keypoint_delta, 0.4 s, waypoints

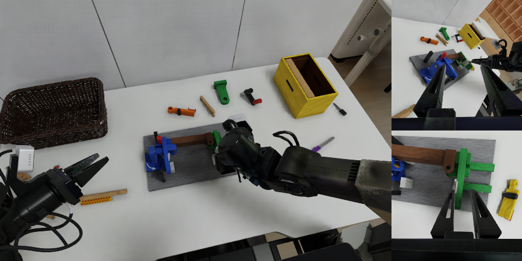R 81 568 273, -29 74 60, 94 10 32, 22. L -197 446 194, 65 18 74, 66 -62 -43, 50. Camera 671, 0 86 51, 100 0 0

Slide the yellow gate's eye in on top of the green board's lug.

R606532533466486481452514459 L500500500503497498497503502
